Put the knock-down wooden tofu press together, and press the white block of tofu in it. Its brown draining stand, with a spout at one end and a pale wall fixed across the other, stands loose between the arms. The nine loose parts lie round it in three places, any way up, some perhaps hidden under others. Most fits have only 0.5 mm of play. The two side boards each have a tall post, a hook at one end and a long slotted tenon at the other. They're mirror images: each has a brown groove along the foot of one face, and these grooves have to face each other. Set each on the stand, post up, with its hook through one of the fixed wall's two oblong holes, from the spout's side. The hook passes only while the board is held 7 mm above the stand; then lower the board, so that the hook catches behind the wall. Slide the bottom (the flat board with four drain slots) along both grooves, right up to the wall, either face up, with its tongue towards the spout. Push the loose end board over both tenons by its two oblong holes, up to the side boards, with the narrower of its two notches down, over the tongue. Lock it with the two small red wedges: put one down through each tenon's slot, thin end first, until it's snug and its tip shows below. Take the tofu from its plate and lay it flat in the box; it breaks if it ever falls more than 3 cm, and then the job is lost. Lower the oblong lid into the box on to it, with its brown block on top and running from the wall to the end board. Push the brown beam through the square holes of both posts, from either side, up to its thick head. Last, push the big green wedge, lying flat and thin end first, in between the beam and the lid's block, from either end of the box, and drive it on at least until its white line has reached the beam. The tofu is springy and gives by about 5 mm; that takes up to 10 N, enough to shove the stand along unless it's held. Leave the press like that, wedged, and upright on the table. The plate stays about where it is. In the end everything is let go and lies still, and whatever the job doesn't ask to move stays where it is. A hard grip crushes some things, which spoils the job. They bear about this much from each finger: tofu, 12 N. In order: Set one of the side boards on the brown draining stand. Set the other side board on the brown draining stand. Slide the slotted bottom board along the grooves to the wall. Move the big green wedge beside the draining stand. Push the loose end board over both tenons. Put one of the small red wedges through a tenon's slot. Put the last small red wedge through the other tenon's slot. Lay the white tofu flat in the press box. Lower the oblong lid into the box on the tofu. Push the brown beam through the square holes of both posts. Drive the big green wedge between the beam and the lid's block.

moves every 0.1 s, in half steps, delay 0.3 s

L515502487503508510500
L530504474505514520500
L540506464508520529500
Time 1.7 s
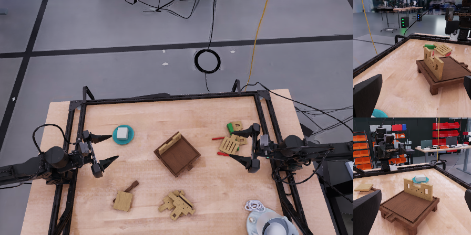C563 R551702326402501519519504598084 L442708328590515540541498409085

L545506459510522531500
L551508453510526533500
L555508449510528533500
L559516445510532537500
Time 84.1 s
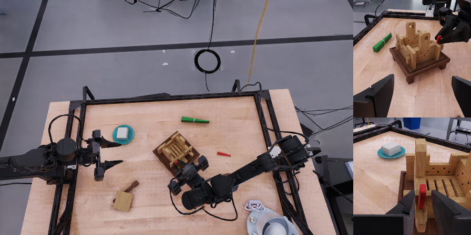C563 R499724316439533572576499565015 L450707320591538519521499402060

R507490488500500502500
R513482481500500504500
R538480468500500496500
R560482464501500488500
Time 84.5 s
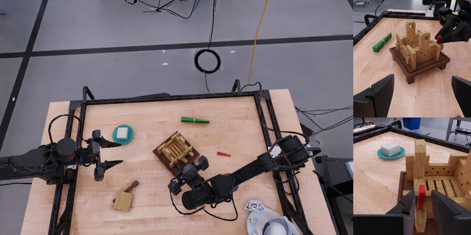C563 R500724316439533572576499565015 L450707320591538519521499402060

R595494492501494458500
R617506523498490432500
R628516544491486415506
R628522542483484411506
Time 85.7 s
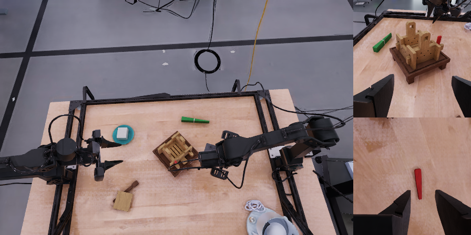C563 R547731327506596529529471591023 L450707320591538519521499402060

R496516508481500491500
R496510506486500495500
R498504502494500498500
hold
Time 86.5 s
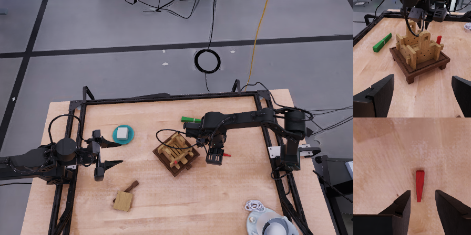C563 R546739332525597494524500597023 L450707320591538519521499402060

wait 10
R504522500
R506544498
R508550498
R508544498
R506528498
R504516500
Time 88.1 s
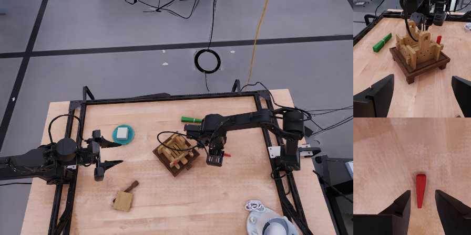C563 R547744332525597494524500597023 L450707320591538519521499402060

R502504500500500500477
R504502500498500498477
R502500500498500498488
R500502498500500500490
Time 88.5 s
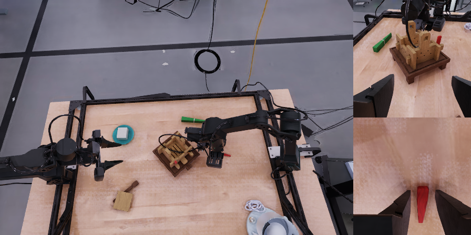C563 R548749332525597494524500597017 L450707320591538519521499402060

R500500498500500500490
R500500500500500500490
R500476500
R500452498
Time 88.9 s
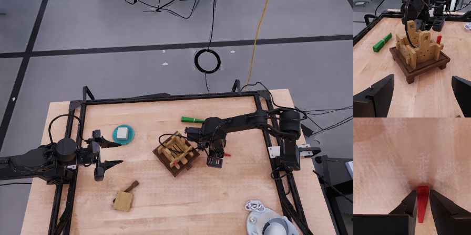C563 R548749332525596494524500597011 L450707320591538519521499402060

R500448500
R500458500
R502476500
R500490500
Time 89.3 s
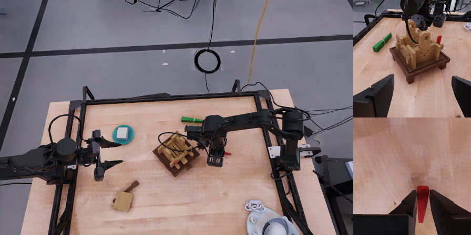C563 R548744332526596494524500597011 L450707320591538519521499402060

hold
hold
hold
R490494497493498512490
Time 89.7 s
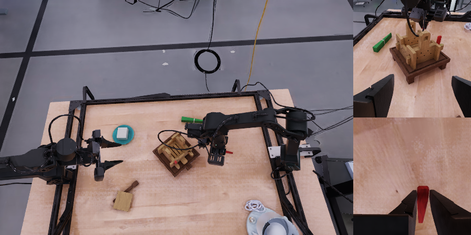C563 R549739332526596494524500597011 L450707320591538519521499402060

R482486497487498519490
R466476494476492541490
R456466491469488556490
R447456489466480572490
R439450488467476580490
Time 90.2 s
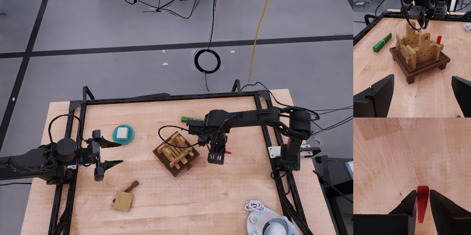C563 R547738332519598490523506597011 L450707320591538519521499402060

R441448486475470585490
R443448489483468587490
R442450491491466588490
R444450491495464588490
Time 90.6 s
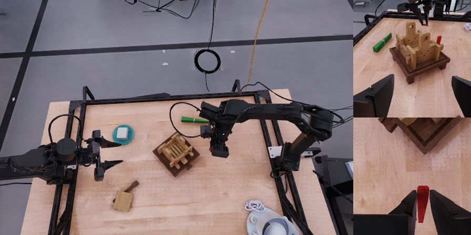C563 R535728330471589465497536593011 L450707320591538519521499402060

R449450489503464586490
R451450489509464585490
R456466491512470571490
R466482496513474557490
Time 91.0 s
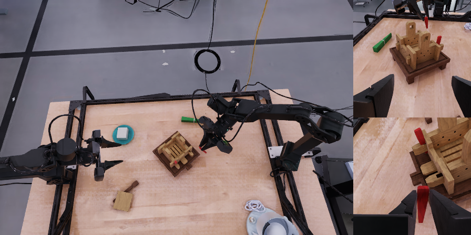C563 R523718328435556449455526585011 L450707320591538519521499402060

R478506503508486531490
R488524505502496508490
R494518504
R498508502
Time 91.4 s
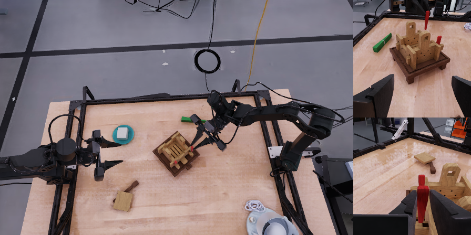C563 R516712326427530439435497576011 L450707320591538519521499402060

hold
hold
hold
hold
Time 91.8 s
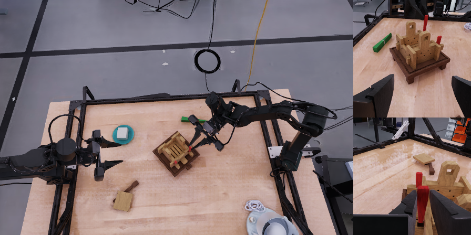C563 R514715327427527437434493574011 L450707320591538519521499402060

R500502500
R502506500
R502510500
R500508500
R500508500
R502508500
R502508500
R500510500
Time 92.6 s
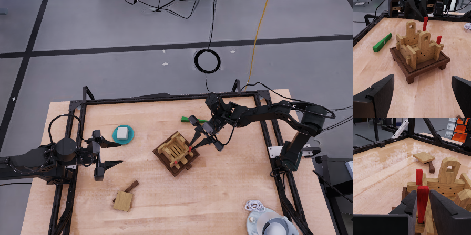C563 R514716327427527437434494575011 L450707320591538519521499402060

R500506502
hold
hold
hold
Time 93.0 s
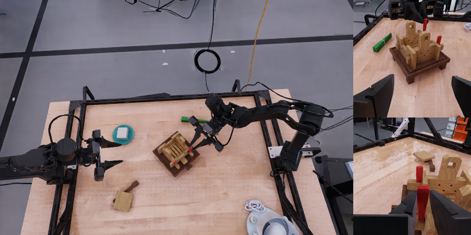C563 R514718327427527437434494575011 L450707320591538519521499402060

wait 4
R500510502
R498522502
R498526502
R500524502
R500518502
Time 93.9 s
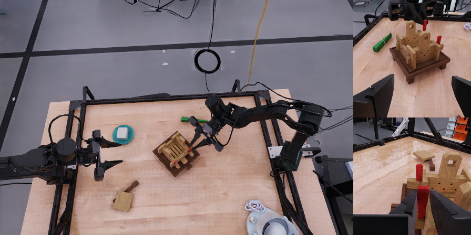C563 R514719327427527437434494575011 L450707320591538519521499402060

R502518502
R502512500
R502512500
R502508500
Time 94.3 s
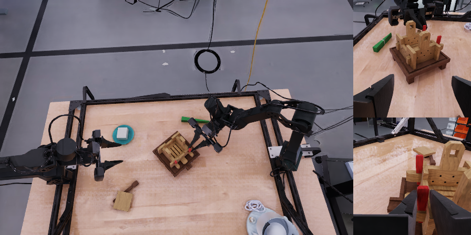C563 R514723328427527437433493574011 L450707320591538519521499402060

R500508500
R500504500
R500500498
hold
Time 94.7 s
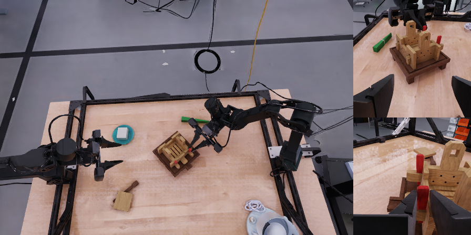C563 R514723328427525436433492574011 L450707320591538519521499402060

hold
hold
hold
hold
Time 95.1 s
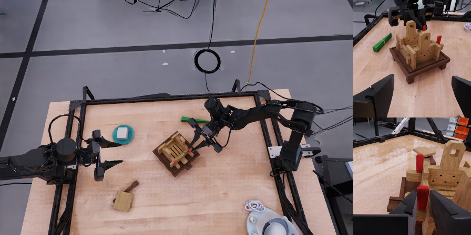C563 R514723328427526437433492574011 L450707320591538519521499402060

hold
R500502500500500500514 L497508510492494508500
R500502502500500500509 L495516520485486515500
R508496506500500500507 L490528537470470524500
R515484511 L487536549460460532500
R527484524 L482544563454448537500
R534484530 L482548567451444541500
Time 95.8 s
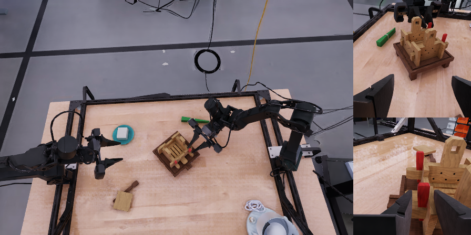C563 R514724328427527437434493575020 L449708323587544522528493404060

R528486526 L482552565451440541500
R519488519 L480550563454438539500
R509492509 L480548559458438536500
R502496504 L480546559462438536500
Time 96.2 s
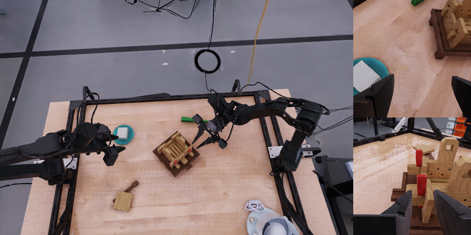C563 R520722332427527438434494575020 L446718335560574530564478426060

R500496502 L483542555466440534500
R500496500 L481540553468442534500
L486532539476454527500
L488522527483468519500
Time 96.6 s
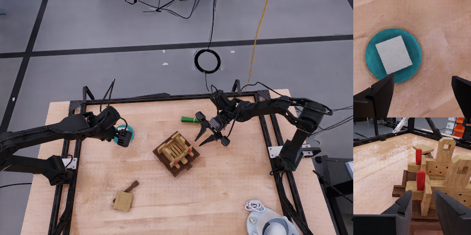C563 R522721334427527437434493575020 L442727347526594524593483467060

L493512516491482511500
L495508510496488506500
L500504502498494502500
hold
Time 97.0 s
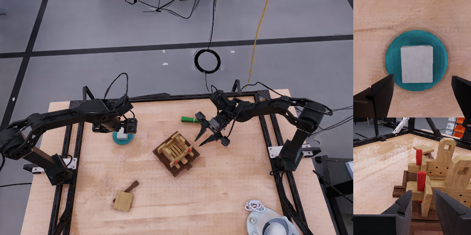C563 R522721334427527437434493574020 L439733354503599514600497496060

hold
hold
hold
L498520502500502500500
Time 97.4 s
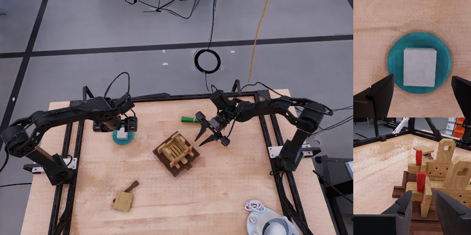C563 R522721334427527437434493574020 L439733355501599513600499501060

L498540502498504498500
L498546502
L498540502498502498500
L500530500
L502524500
L500512500500500500495
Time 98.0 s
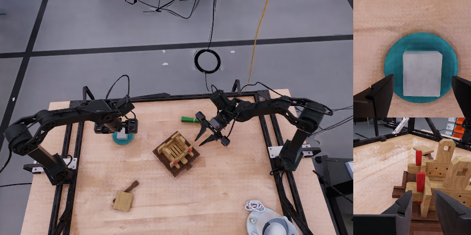C563 R522721334427527437434493574020 L439740355502599512600498499060

L498504500500500500495
L500500500500500498494
L500500500500500498494
L500500500500500500494
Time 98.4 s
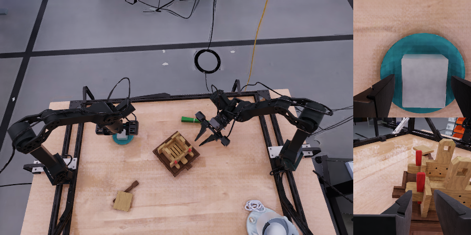C563 R522721334427527437434493574020 L439744355503599512600498498057

L500498500500500500494
L500500500500500500494
L500502500500500500494
L500500500500500500495
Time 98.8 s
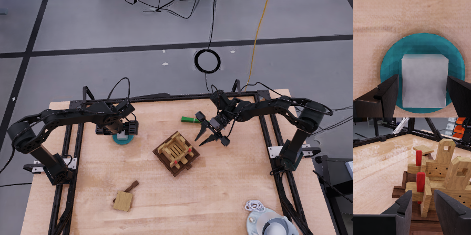C563 R522721334427527437434493574020 L439744355503599512600497498049

hold
hold
hold
hold
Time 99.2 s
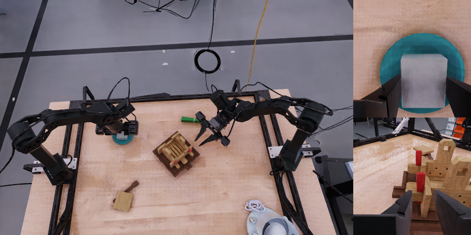C563 R522721334427527437434493574020 L439744355503599512600497498044

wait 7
L500488500
L500474500
L500470500
L500474500
L502486500
L500494500
